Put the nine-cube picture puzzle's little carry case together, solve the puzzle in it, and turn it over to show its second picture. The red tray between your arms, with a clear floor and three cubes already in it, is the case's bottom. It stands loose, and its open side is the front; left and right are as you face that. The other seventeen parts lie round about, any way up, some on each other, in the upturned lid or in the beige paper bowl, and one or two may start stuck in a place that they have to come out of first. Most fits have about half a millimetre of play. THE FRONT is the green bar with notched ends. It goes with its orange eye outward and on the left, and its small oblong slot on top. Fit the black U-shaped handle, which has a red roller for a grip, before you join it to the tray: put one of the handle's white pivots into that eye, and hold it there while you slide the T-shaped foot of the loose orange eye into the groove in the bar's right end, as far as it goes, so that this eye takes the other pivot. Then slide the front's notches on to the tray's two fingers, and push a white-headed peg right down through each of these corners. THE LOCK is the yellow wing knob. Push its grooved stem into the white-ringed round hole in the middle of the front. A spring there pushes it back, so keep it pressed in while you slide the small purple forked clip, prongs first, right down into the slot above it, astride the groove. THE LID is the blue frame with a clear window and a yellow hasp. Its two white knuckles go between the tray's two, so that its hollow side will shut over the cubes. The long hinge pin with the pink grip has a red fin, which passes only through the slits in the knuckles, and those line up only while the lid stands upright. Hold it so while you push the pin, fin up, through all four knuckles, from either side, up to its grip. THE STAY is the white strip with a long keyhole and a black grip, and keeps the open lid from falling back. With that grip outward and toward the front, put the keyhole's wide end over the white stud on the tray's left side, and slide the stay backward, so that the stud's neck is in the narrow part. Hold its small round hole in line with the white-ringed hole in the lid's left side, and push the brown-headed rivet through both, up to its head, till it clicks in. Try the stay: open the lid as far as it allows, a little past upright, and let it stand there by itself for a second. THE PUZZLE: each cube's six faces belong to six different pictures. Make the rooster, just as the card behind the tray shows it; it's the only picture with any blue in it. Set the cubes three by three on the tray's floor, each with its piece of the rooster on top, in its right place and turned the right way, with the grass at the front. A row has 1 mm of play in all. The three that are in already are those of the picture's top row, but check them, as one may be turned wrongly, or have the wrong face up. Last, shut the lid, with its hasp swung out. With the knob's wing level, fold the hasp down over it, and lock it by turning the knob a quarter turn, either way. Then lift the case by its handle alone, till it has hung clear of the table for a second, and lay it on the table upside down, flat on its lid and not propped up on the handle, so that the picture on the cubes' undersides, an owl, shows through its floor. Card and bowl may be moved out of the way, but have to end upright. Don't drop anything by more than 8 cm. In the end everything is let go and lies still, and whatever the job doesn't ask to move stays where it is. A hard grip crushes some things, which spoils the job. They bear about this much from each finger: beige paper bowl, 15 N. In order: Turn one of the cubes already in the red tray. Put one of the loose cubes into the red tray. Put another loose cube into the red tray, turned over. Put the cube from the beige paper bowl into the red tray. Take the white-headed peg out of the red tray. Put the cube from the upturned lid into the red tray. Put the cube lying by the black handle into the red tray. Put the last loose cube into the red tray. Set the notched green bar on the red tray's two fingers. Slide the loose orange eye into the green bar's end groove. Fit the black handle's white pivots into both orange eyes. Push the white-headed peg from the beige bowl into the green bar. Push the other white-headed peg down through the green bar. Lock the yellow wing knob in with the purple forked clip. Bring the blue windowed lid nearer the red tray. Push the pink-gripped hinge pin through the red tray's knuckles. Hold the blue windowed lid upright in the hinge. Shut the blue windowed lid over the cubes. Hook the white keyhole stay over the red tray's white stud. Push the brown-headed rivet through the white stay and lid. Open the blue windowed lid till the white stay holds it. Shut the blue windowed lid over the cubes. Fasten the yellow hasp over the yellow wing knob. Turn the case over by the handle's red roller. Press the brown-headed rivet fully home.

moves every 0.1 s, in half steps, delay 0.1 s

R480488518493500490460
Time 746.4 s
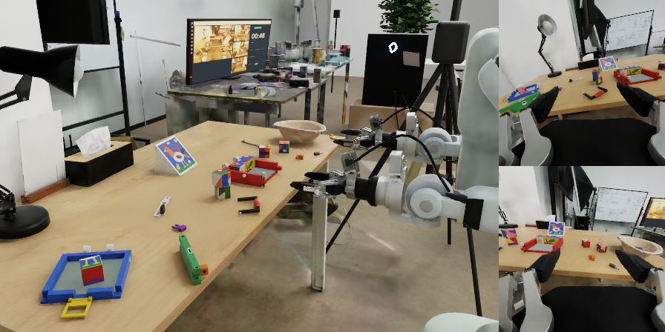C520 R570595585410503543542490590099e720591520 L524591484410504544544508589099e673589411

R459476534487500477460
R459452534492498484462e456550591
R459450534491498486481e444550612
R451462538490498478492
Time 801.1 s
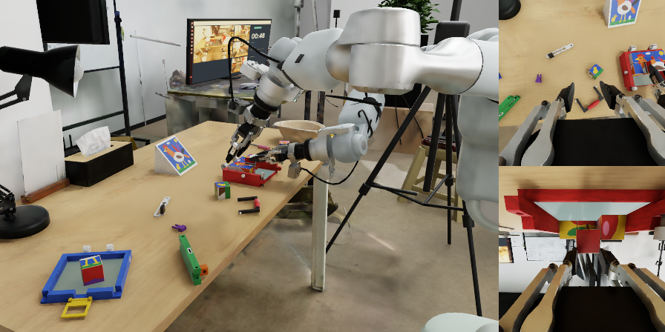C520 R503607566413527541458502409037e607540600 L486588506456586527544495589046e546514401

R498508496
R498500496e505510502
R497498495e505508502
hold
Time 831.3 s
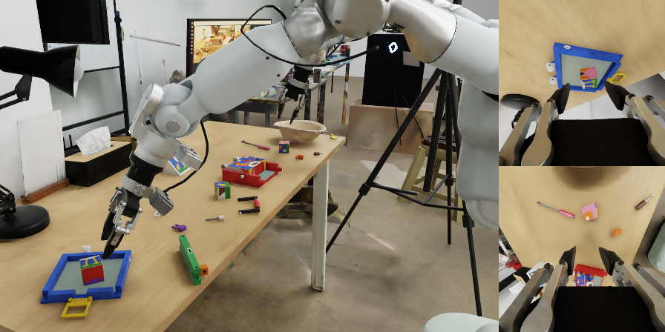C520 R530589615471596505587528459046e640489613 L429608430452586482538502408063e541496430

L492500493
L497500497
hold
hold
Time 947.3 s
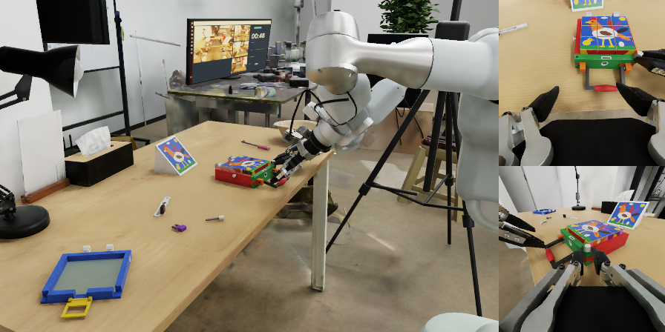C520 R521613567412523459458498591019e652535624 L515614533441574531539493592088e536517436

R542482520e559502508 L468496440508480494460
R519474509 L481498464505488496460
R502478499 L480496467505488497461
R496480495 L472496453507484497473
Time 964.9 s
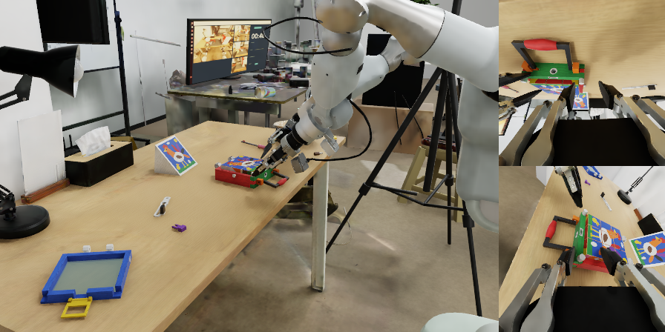C520 R517611569436556447423448538049e642525622 L506609538437568537460513409043e541495443

R531494534519504509500 L491496484517484494500
R537496547528504509500 L486494480523478494500e490542441
R533496542520504506500 L487494482518484496500e491542447
R531494534521502508500 L492498484517484494500
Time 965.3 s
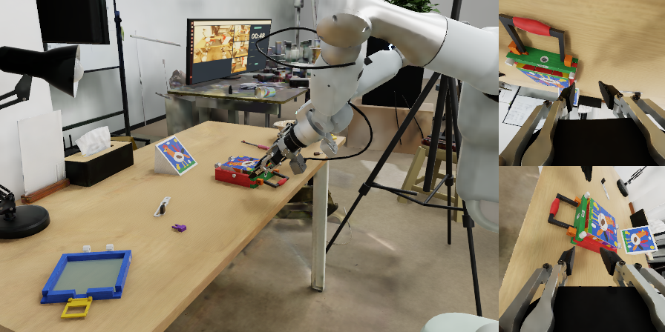C520 R523611577432560458427439531049e653522624 L504608534436566538472526408043e539500434

R538498549528504509500 L485494481523480494500
R531496539520504506500e551504505 L487496482517484494500e497540451
R532494536520504506500e550506503 L489498481517484494500e500548447
R537494547528504507500 L486496480525480493500
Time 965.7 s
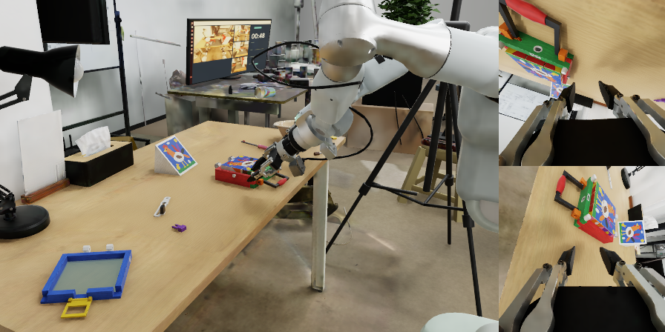C520 R529610586428563471431430521049e662521625 L501607531434564539484539409043e539508425

R530496537520504504500 L489498481519484493500
R529494535521504503500 L489496481517486494500
R537494551531504505500 L485492481523482494500e512556444
R531496539521502503500 L486498480517484494500e512558448
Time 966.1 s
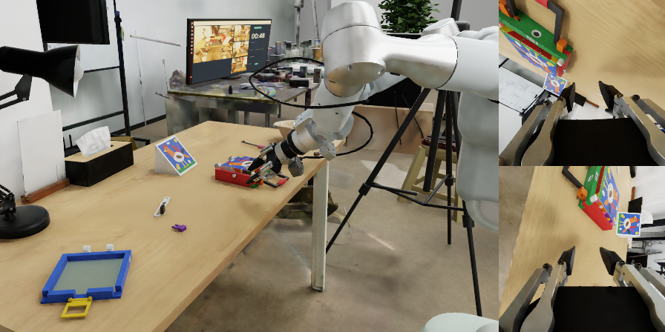C520 R536610597425564487434425508049e671520625 L498606527432561541497553415043e540516415

R531496534521502502500 L488502479519484493500
R539494550529504502500 L484496479525480493500
R533498538521504502500e542512496 L485498478517484494500
R531498534521504502500e540512495 L489498481519484493500
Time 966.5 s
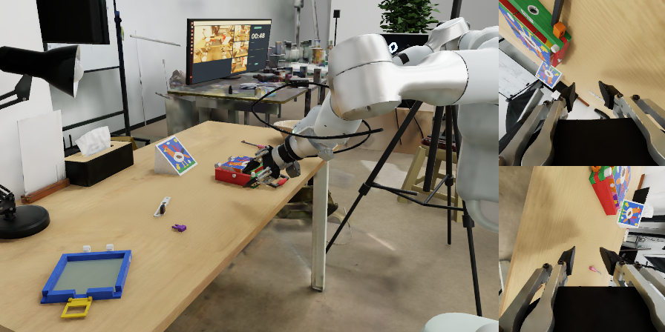C520 R543609605424565499435424497049e679520625 L496607522431560541509563423043e544527406

R538494549529504502500 L483496477525482493500
R532496536522504499500 L486504475518484492500
R532498536522504499500 L485500478519484493500e533564463
R536494549530504499500 L482496475525480493500
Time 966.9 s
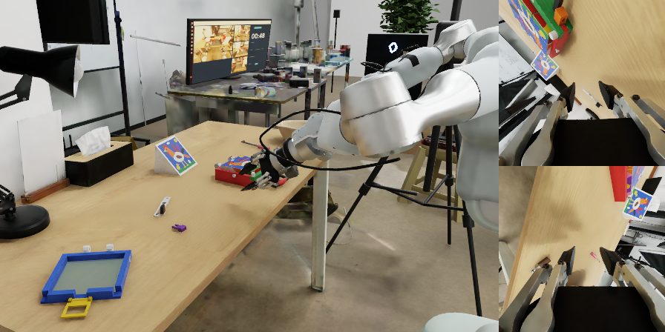C520 R548608614424563513435425484049e685521624 L493605519429557542519573435043e549539397

R533500538521504497500 L486504474519484493500
R531498534521504497500 L487500477519486493500
R539494552529504496500 L484498474524482491500
R533500538520504495500 L485500476519486493500
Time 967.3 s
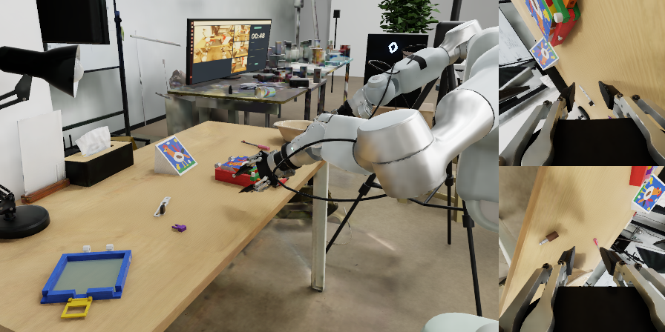C520 R556608625426562527433432471049e689522623 L490606514428554543531581450043e557551391

R531498539521504497500 L484502474519486493500
R538494549531504495500 L480500470524482491500
R533500538520506495500 L483502473517484494500e536542483
R531498534519504493500 L483502473517484494500e535536486
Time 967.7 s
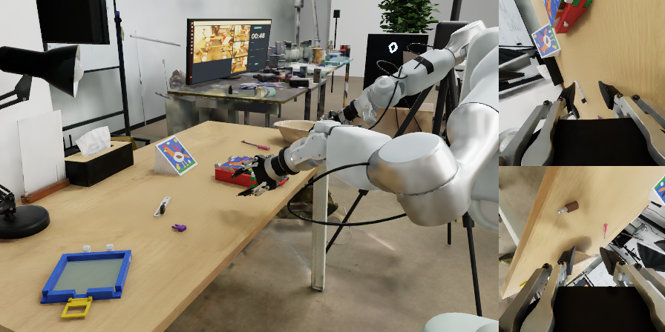C520 R562607633429558539430439463049e693522622 L488606510427552544539585465043e564558387

R539496552529506491500 L483504473526482490500
R532500540520506495500 L484502474519486493500
R532500536519506493500e514512496 L482504471517486494500
R543498551528508489500e514512496 L480502470524484491500
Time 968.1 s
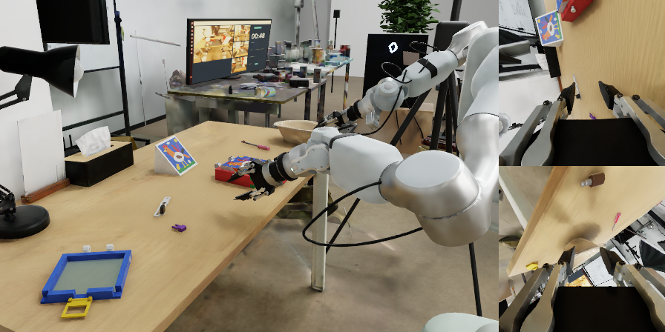C520 R568606642433554552425451455049e695523621 L486606506426549545547587483043e570563384

R532500536518506492500 L483504473516488492500
R532500536518506492500 L483502473517488494500e531524490
R538494555528508489500 L480502472524484491500e540532491
R534504541519506489500 L485508472518486492500
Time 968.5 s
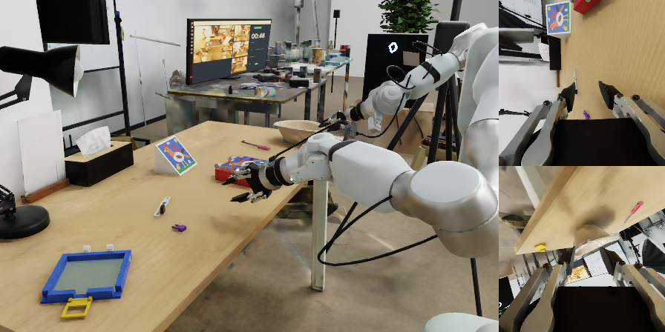C520 R576604652440547564420465451049e695524621 L483607501425547546554584501043e576567382

R534504540519506489500 L483504473519488493500
R539496550526508486500 L483504473524486491500
R533502538519506489500 L484506474516488492500
R530500537519506489500 L484506474519488493500
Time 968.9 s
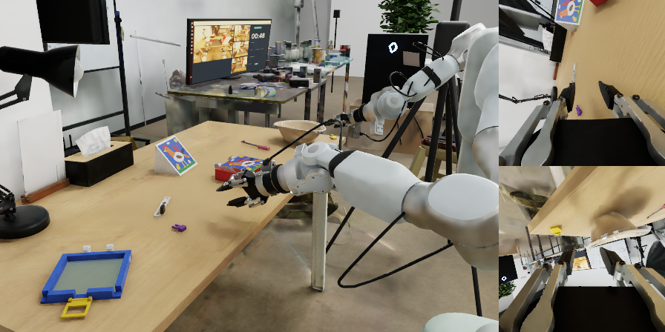C520 R582604660446542573416479451048e695524621 L480607496424545547558580517043e582570380

R541498551524510485500 L480504472526484490500
R531502539516508488500 L485508472516488492500
R531502539518508487500 L484504474517490494500
R539498550525510482500e488516503 L482506471526486490500e533524500
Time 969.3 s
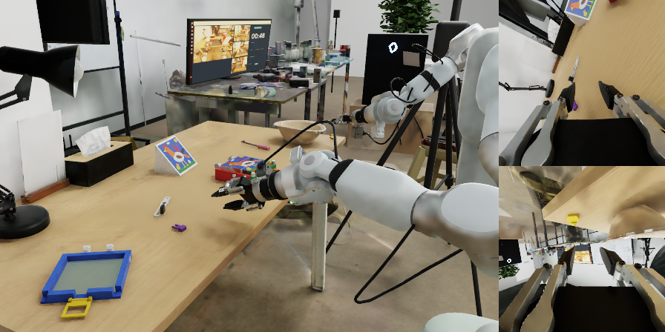C520 R589603669455534582412494454048e693525622 L478608492423542548560572534043e587573379

R531504539516508488500e496516502 L483508473518488492500e527522501
R514504516505504496500 L485508472518488492500
L481506469528486489500
L478512462532484488500
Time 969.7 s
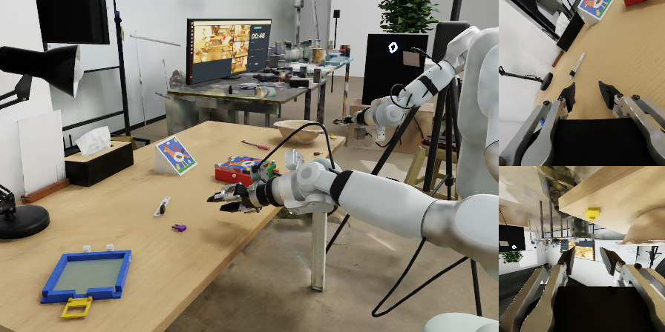C520 R593603673460531586410503457048e692526622 L475609487422539549562560552043e592577380

L477512460531484486500
L477512460531486486500
L478512462532486488500
L480516461531486486500
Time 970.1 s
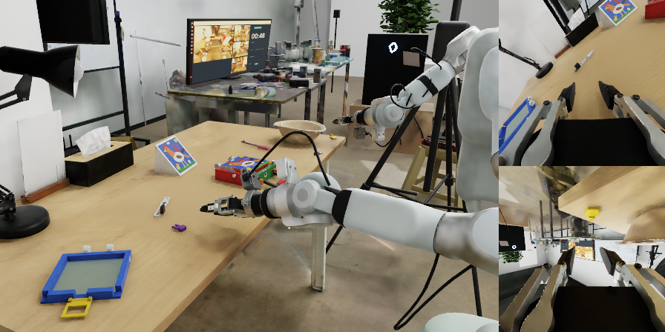C520 R593603673460531586410503457048e692526622 L471611480421535550561541568043e598582381

L481516463531486486500
L479514464529488487500
L484516470525490488500
L485512472518492492500
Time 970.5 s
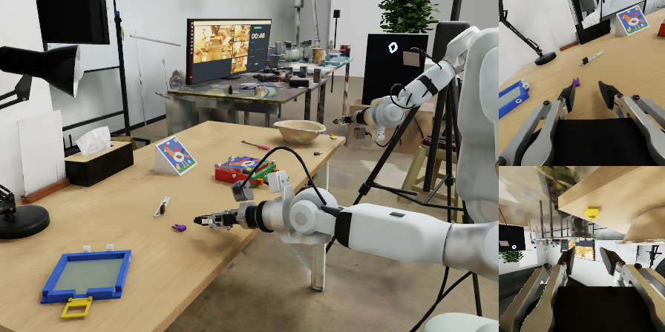C520 R593603673460531586410503457048e692526622 L468614473420530551557516580043e603586383

L492508484509496496500
L491506486509496496500
L492508488513496494500
Re505510497 L490510483513496494500
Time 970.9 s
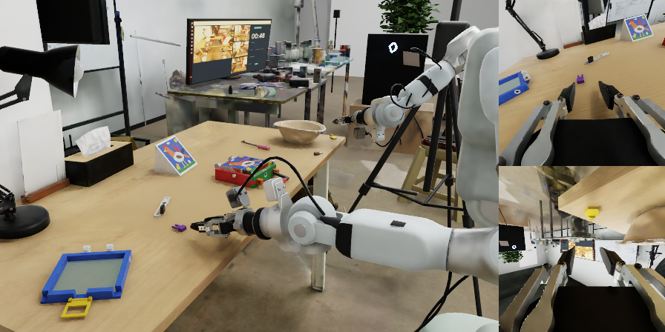C520 R593603673460531586410503457048e692527622 L466615470419529552555507583043e605588385

Re505510497 L492508482513496494500
R505502502 L492508482513494494500
L495506489507496497500
L497504495
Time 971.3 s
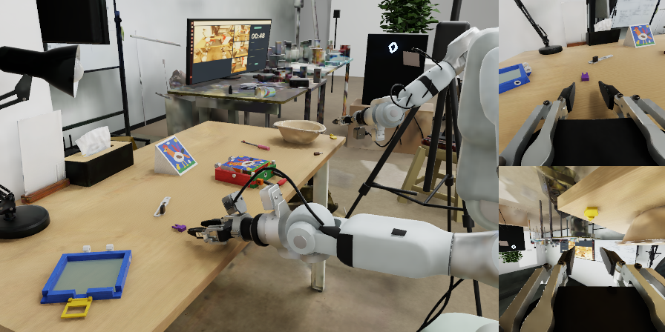C520 R592603673460531586410503457048e693527622 L465617468419527552553498585043e607590386

L497502497
L497502497
hold
hold
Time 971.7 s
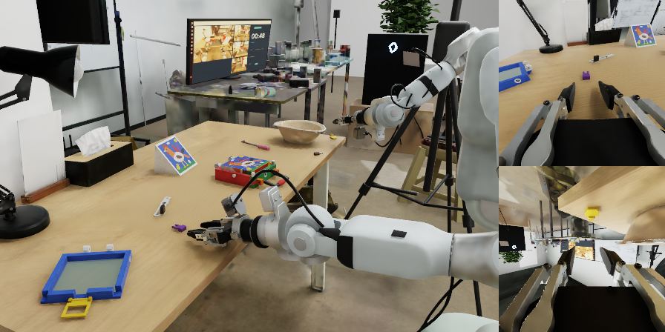C520 R593603673460531586410503457048e693527622 L465617467419527552553498585043e606590387

hold
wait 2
R496526500 L477508517499502498491
R492550497 L454516534499504498491
R491566495500498500500 L456514533500502500493
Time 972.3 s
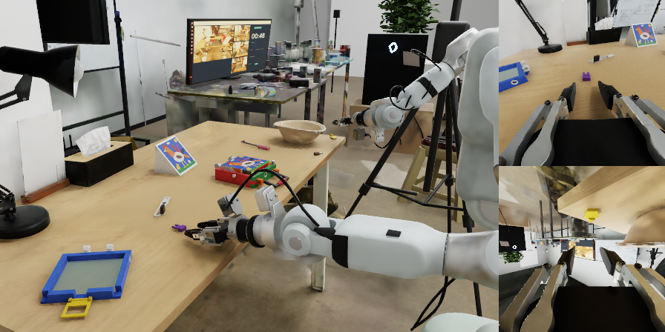C520 R592606674460530586410502457048e691528622 L462618470419528552554498584039e604591388

R493568499 L468514521
R494558505 L485510511500500500473
R491544509e487530500 L495504504500500500474
R491530515e498528496 L501482502500500500482
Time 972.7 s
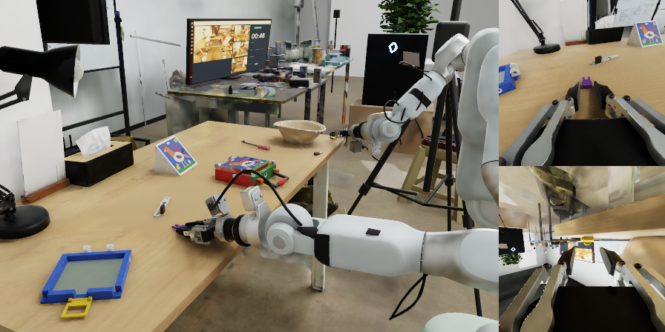C520 R590618674459530586410502456048e683533624 L456619473419528552554498584017e598592393

R490522518 L501462502500500500492
R492512512500498500468 L500446500499500503492
R495504504500498500468 L499446498499500503492
R500482500499500498478 L502468499
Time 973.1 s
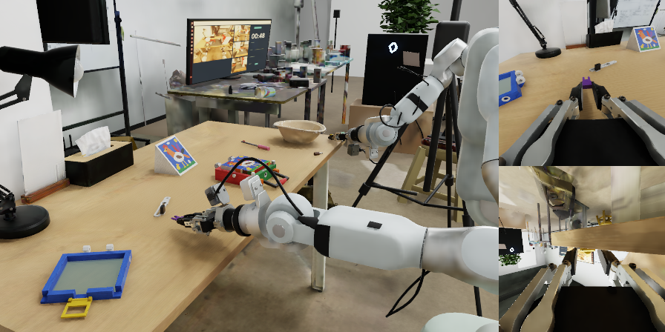C520 R589620676458530586411502455027e683536623 L456611474420528553554498584017e598592392

R500466500499500498491 L502488499
R498458501501500502491e529496496
R497476499501500502490e520504495
R501484497
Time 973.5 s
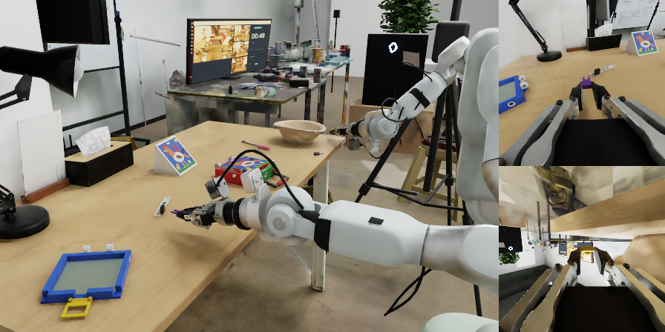C520 R589614677458530586410503455027e687534623 L456610473419527553554499584017e598591391

R501484497
R500480500
R497480499
R497482499
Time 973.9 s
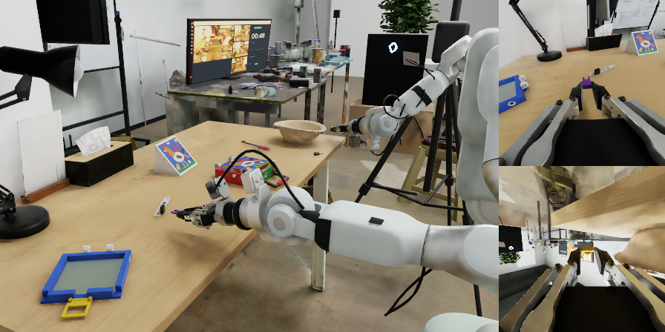C520 R589611676458530586411503455027e689534622 L456610473419527552554499584017e598591391

R497484499
R500484500
R500488500
R500494500
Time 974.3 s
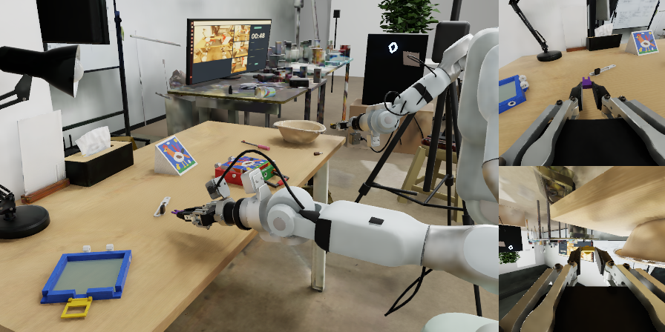C520 R589608676458530586411503455027e691532622 L457610473419527552554499584017e598591391

hold
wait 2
R494484477488490497490 L504492509486506502490
R487468453477480493490 L510482517470510507490
R482452442478476495490 L511468524466512511490
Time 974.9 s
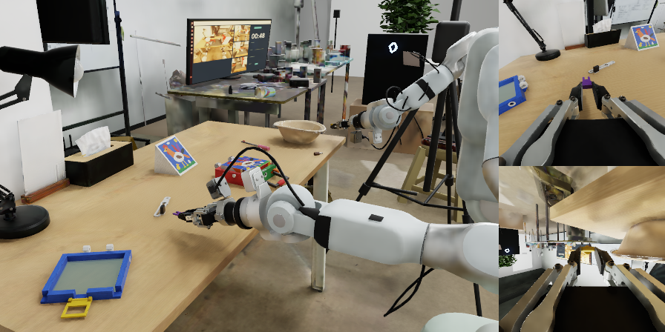C520 R588606672454539580414502449027e696529621 L457609474421532552557509582017e596588389

R479456435478474495490 L515470528467512509490
R487474458486484498490 L508480518481508507490
R483476459488488499490 L507482519484508508490
R479484439484482494490 L510490517477508506490
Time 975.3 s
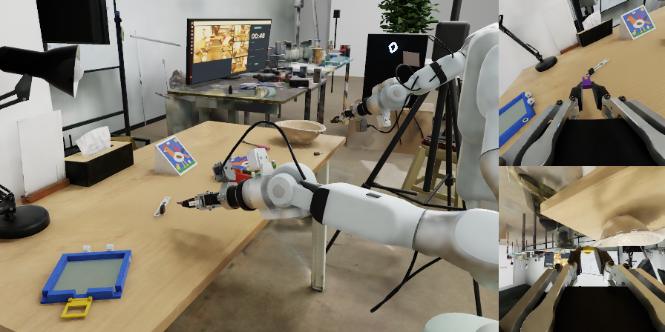C520 R585602662446551567421498438027e706523617 L460606478422538550561526575017e591583385

R477474440486482498490 L510482522478510506490
R477478440488486497490 L511482524479510507490e469464486
R473484436489486496490 L513486523478510506490e466462485
R468482431489486496490 L514486525477512506490
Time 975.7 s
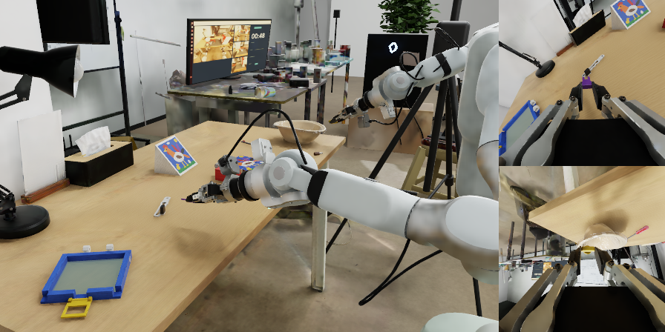C520 R581598649441559555429494430027e708522615 L462603483424543548564540565017e586577383

R480490456492492497490 L508488516486508504490
R476490454496492500490 L508490518488508503490
R473494442494490496490 L511492519482510504490
R466492426492488497490 L514486525478512506490e467464495
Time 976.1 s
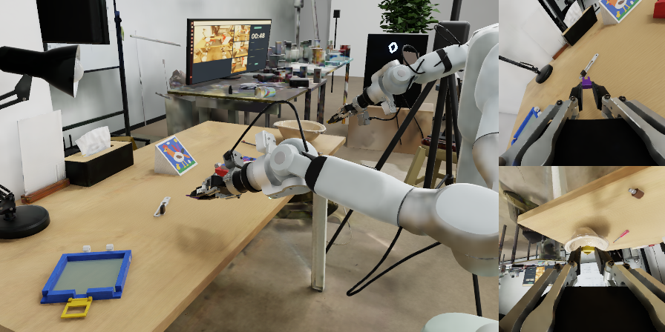C520 R577597639440564548433492426027e707523616 L464602486426547547567550555017e581573382

R475492456497494499490 L508488518486508504490e475470494
R476496454497494499490 L508488518487508506490
R471498441497494497490 L512492521482510504490
R462496427497490497490 L515488528478512506490
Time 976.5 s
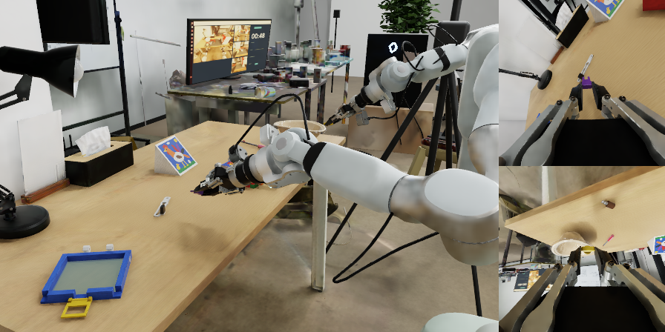C520 R572596629439566545435492424027e701525619 L467601490427551546569558544017e577568382

R474496453497494499490 L507488519487508506490
R477498455500496500490 L509490520488508503490e477474502
R470500444499496498490 L512492521482512504490e469464503
R461500425499492498490e439540515 L515486528480514505490
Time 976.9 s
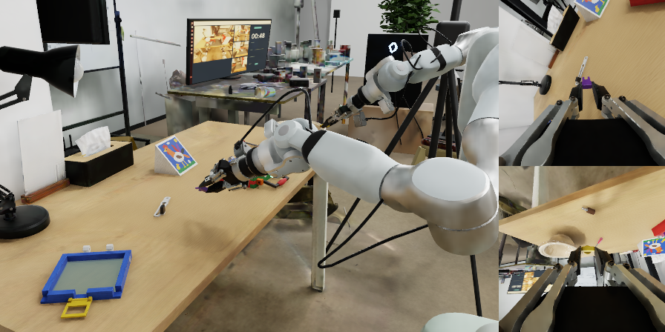C520 R567596618439567542438492422027e694528621 L469599495429554545569565532017e571562383

R475498456e464532508 L510492517488508503490
R476506454 L508490516486508504490
R470506445502498499490 L513492523480512505490e447398509
R458504427 L513484527477516506490
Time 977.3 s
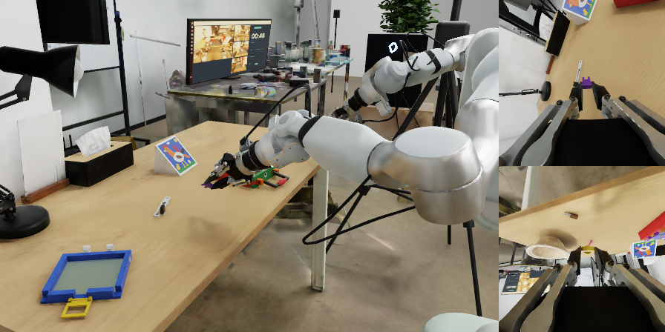C520 R561595609438567542439493421027e683534623 L472599499431558543570568520017e564549383

R476504454 L505486515485510505490
R475506456502498499490 L505488515486508504490
R468508449 L513494523482512504490
R456510428502496499490 L514486531479516507490
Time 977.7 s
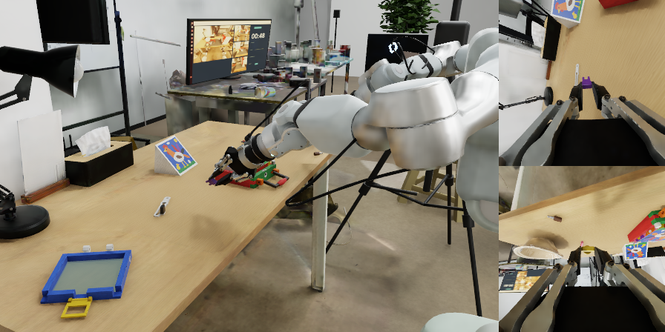C520 R555596598438567542440494420027e670540624 L475598503433562541570572506017e556533387

R475506461 L507488519487510506490
R474508459503498501490 L508490518488510503490
R467510451504500500490 L513494523484514503490
R457516432504496500490 L514488531480518505490
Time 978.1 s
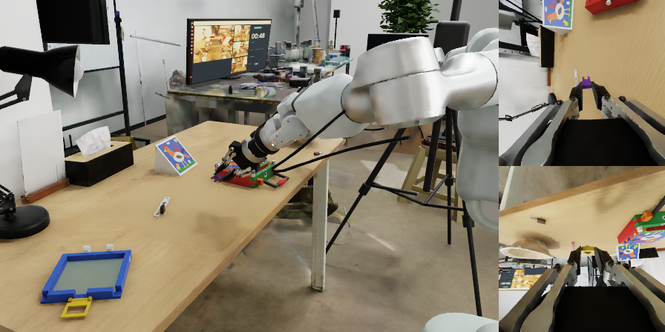C520 R549597589438565543441496420027e656544622 L478597508435565540568573492017e551521393

R474512462 L508490518486510504490e484446532
R474514462 L506492517488510503490e486452533
R464514455505500502490e387400484 L513494523482514504490
R454510442510496502490e363384466 L514490531480516505490
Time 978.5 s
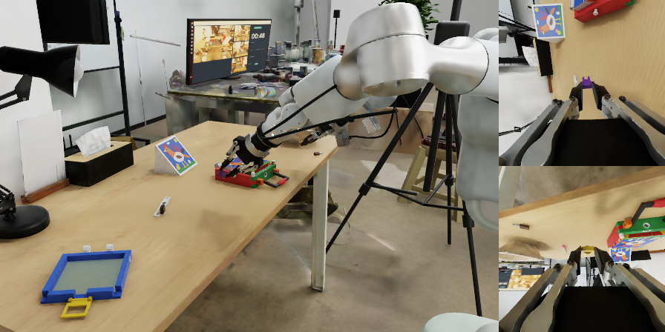C520 R543600578437564543441496420027e640541619 L481597513438568538565572477017e548512400

R471504471509496500490 L507490519488510503490
R470506474508498503490 L506492517490510502490
R464518459508498503490e416464451 L512496521484516503490
R454520442508496503490 L517492532482518504490e492442554
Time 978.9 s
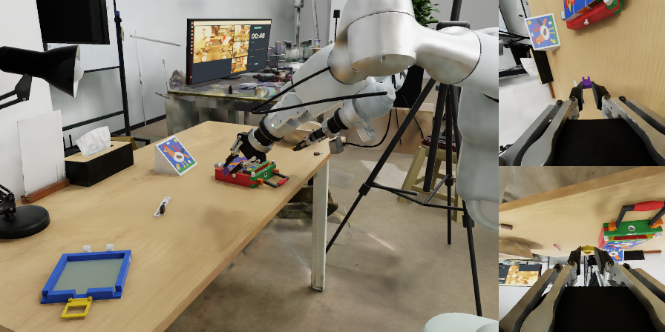C520 R537602572436562545442499419027e623529613 L484597516440570537562571466017e546506406

R469512470 L507492519488510503490e498450543
R470516474505498502490 L504490518488512503490
R462528465506496504490 L508496523484516503490
R454532448506494504490 L514492531482518504490
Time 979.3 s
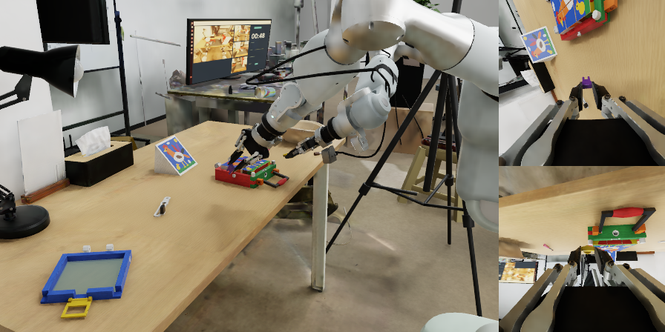C520 R529606562433558546444501417027e609526603 L487596522443574535556567450017e545497415

R474524472 L507494519490510502490e504456542
R473528475503496503490 L506494517490510502490e507454543
R463540468505494506490 L507494521484516503490
R458552457504492505490 L513492529482520504490
